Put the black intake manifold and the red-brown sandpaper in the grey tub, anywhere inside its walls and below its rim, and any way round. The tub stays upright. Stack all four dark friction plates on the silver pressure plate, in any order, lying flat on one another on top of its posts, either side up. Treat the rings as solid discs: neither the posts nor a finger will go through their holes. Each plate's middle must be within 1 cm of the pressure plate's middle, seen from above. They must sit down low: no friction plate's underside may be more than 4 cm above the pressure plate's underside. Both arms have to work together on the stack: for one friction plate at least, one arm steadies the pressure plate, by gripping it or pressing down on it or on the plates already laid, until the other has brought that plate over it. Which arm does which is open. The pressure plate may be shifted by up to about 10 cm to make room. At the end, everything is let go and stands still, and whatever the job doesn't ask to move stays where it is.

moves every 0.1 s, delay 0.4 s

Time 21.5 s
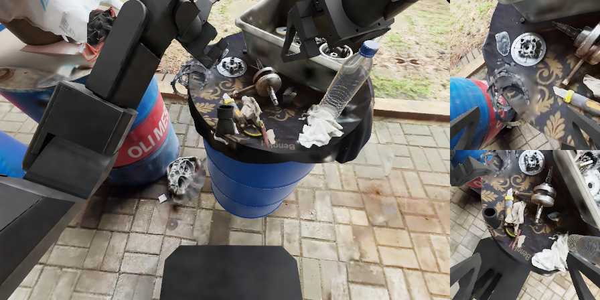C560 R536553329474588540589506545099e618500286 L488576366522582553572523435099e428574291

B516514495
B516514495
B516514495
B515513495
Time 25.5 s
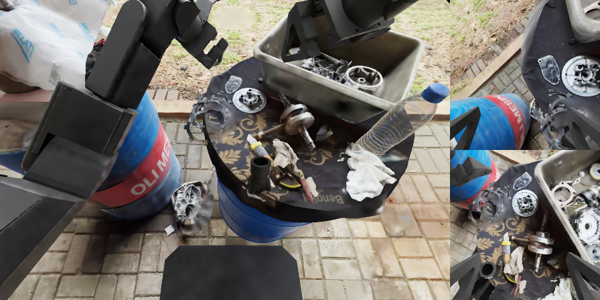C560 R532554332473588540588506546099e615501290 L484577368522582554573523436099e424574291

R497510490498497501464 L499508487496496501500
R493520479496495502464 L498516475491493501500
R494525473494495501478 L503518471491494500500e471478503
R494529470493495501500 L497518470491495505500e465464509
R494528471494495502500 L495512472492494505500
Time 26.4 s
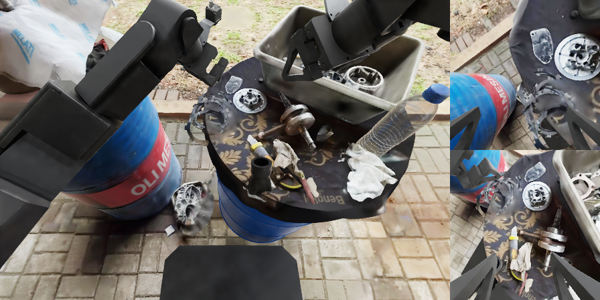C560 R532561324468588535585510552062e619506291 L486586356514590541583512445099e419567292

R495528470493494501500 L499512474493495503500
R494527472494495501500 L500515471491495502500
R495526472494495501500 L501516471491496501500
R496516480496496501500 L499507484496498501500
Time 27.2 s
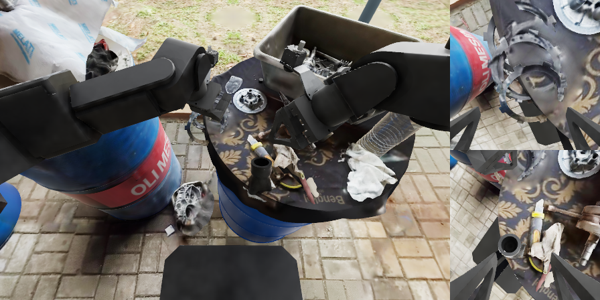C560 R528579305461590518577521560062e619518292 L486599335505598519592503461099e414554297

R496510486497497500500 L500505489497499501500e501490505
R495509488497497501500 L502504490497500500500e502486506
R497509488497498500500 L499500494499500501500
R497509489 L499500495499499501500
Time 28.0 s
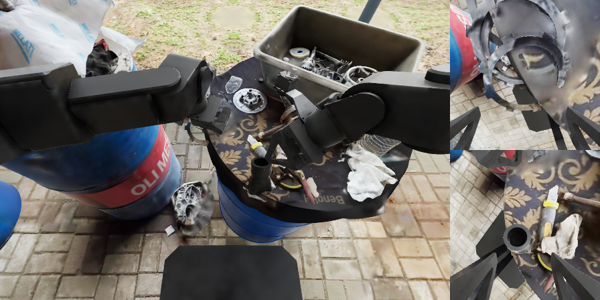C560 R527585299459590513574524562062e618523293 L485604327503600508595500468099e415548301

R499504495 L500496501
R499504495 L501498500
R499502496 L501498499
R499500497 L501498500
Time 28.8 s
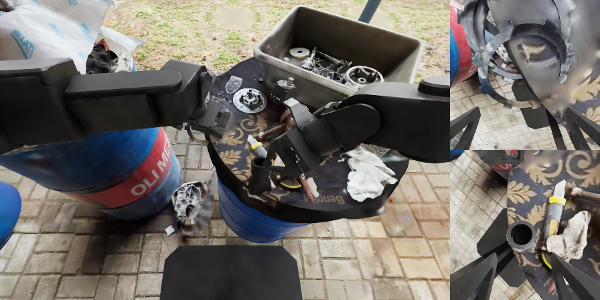C560 R526587297459590511573526563062e617525293 L485605324502600506595500468099e416545302

hold
L499507499
L499515498
L498517499e502500501
L497517498e503497503
R495509500 L496510504499500503500
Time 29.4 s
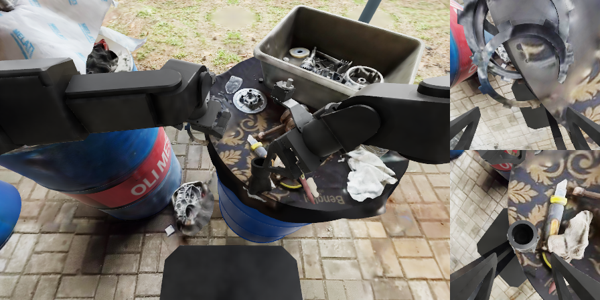C560 R526588296458590511573526563062e617525293 L485605325502600507595500468099e416545302

R490517501 L498504510
R492517499 L500503507
R496513505 L501503506
R497512507 L503501507
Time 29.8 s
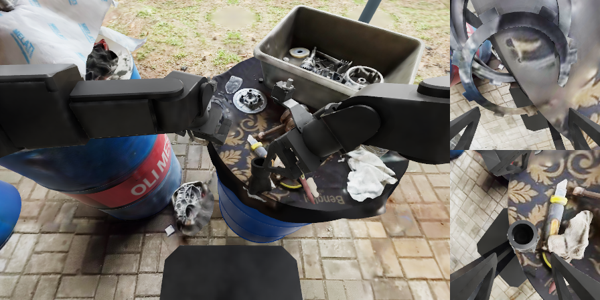C560 R525588296458590511573526564062e617526294 L486610323504600507595498468099e416546302

R496513505 L504500508e509489508
R498509504 L506500506e509489508
R500507506 L505499507
R499507506 L505502505
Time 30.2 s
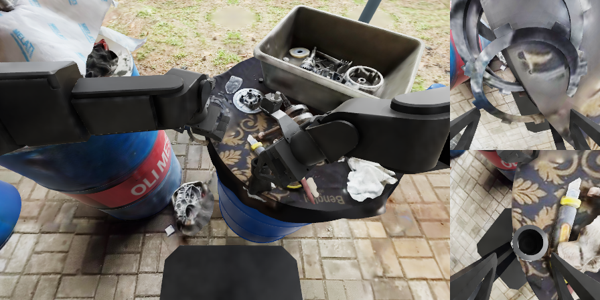C560 R522593295457590510571526565062e613530296 L485610326503600507595499469099e416545302

R498508504 L505502505
R498508504 L505501505
R499508506 L505501506
R500506505 L505501505
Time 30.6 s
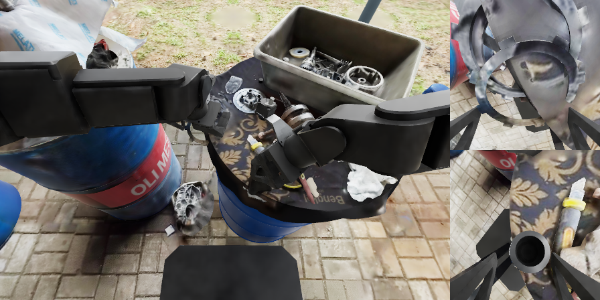C560 R520596296458590510572526565062e611532297 L485610328503600506595499469099e417542303

R501503505 L505501503
R501501504 L505500501e506494505
R501501504 L505500501e506494504
R501501504 L504500501
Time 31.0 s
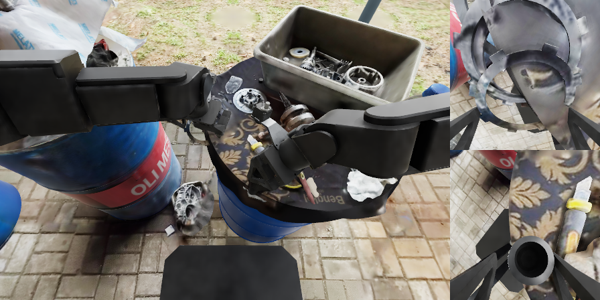C560 R519599296458590510572527565062e610534298 L486610330503600507595499469099e418542304

R501501504 L503501500
R501500503 L500502499
R501500502
hold
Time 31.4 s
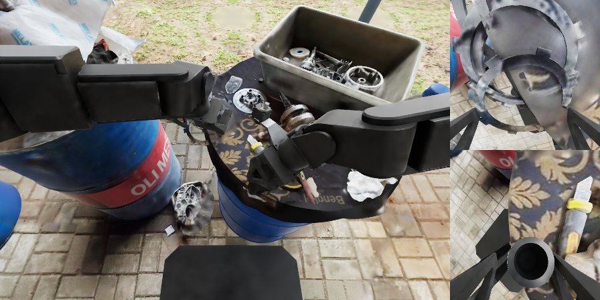C560 R519599296458590510572526564062e610534298 L487610330503600507595499469099e419541305

hold
hold
R500499500500500500462 L500500500500500500484
R500499500500500500462 L501499500500500500484
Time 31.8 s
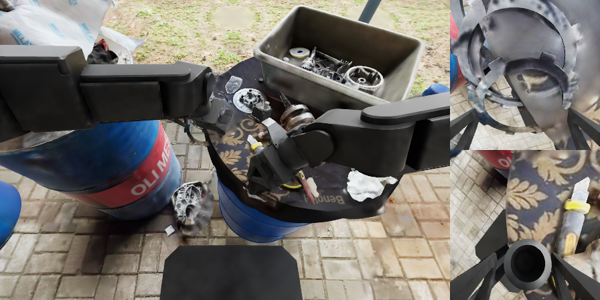C560 R519600297458590510572526564062e610534298 L487610330503600507595500468099e419541305

R500499500500500500476 L501498500500500500486
R500499500500500500483 L501498500500500500486
R500499500500500500483 L500499500500500500486
R500499500500500500483
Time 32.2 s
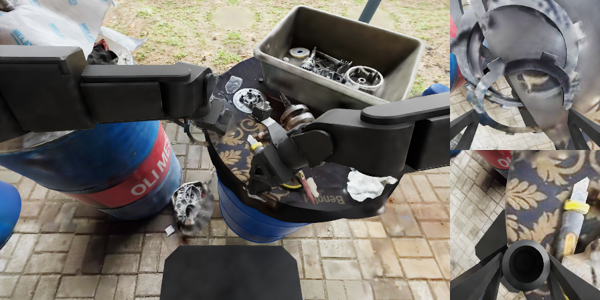C560 R519600297458590511572526564046e610534298 L487611330502600507595500469098e419541305

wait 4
R500486501
R501473502
R502462508
R501453516503499503490
R504457517503500502490
R510465523503503501490
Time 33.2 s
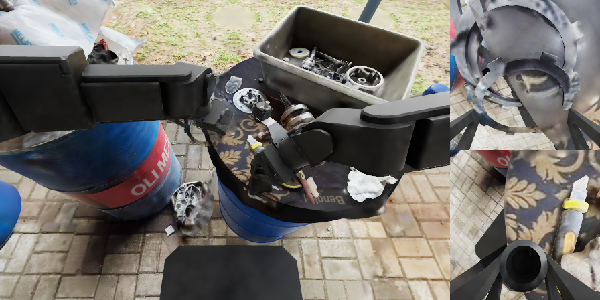C560 R520599296460591509573526563043e610533298 L487611330502600507595500468098e419541305

R510468528503504501490
R513470533503506501490
R514472538503506501490
R515473537503506501490
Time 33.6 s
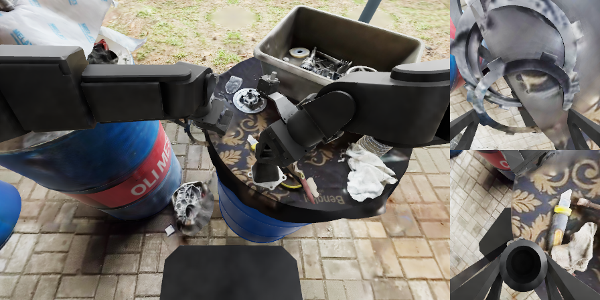C560 R521586300459591508572527564043e613524297 L487611330502600507595500468098e419541305

R516472539503507501490
R510479526503505501490
R511479528503505501490
R512477529501504500490
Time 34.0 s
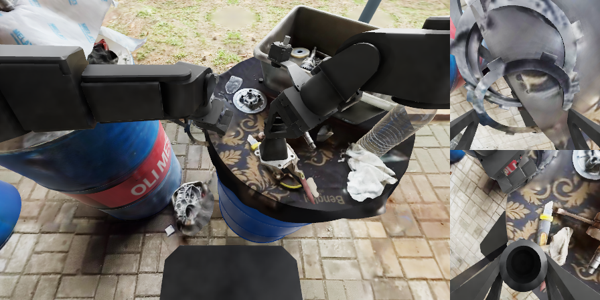C560 R525577309459591509574527561043e617518294 L487611330502600507595500468098e419541305

R517471540503508500490
R515474543504508501490
R514481541502506502490 Le501495502
R514484541502506501490 Le501494502
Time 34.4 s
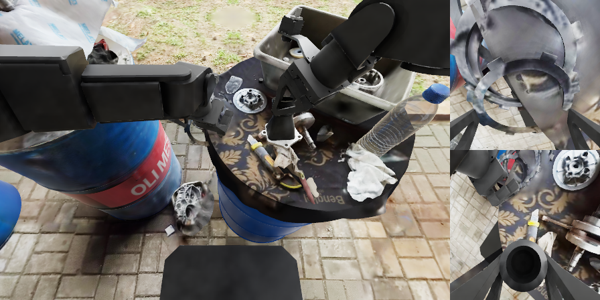C560 R528572317460591510576527559043e619514292 L487611330502600507595500468098e420541305

R513486544502507501490 L500491501503501499490
R510487544503506501490 L501484500505500497490
R509489544502506501490 L500479501506500497490
R504489528502504500490 L499484501504501497490
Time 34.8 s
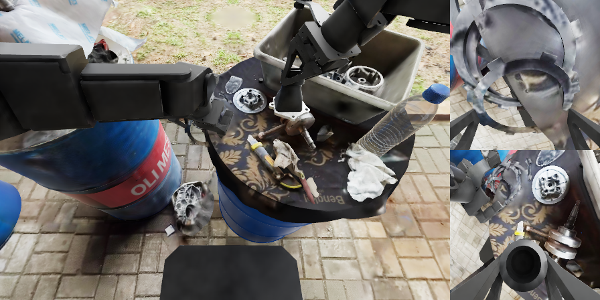C560 R533567331461591513580527554043e620511291 L487611330503600506595499469098e420540305

R505489530503504500490 L500486505504500497490
R506489535503503501490 L502487507505499497490
R508489543502506501490 L505484508506500497490
R508490530502505500490 L503488506504500498490
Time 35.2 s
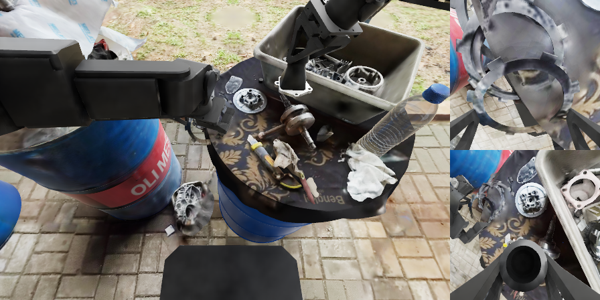C560 R538566345462591516584527548043e618511293 L488607330504599511595499468098e419538305

R507490530503504500490 L510492510503500498490
R506489534502503501490 L517495515504500497490
R507490542502505501490 L523494519504500497490
R507490530502505500490 L514496513
